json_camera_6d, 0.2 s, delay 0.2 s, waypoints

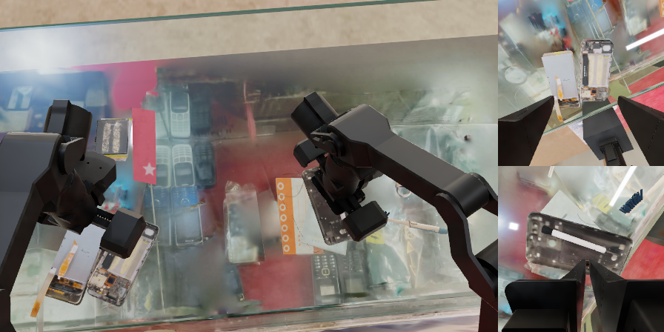R 146 62 944, 2 44 90, 51 77 -39, 3. L -241 100 829, 0 45 89, 92 35 -17, 78. Camera 920, 0 -42 -91
{"right": {"position": [0.146, 0.062, 0.944], "rotation": [0.862, -0.464, 0.203, 0.506, 0.771, -0.387], "gripper": 0.003}, "left": {"position": [-0.241, 0.100, 0.829], "rotation": [0.390, -0.821, 0.417, 0.921, 0.349, -0.173], "gripper": 0.078}}

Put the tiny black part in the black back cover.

{"right": {"position": [0.144, 0.065, 0.946], "rotation": [0.862, -0.462, 0.209, 0.506, 0.771, -0.387], "gripper": 0.000}, "left": {"position": [-0.240, 0.100, 0.830], "rotation": [0.383, -0.824, 0.417, 0.924, 0.344, -0.168], "gripper": 0.078}}
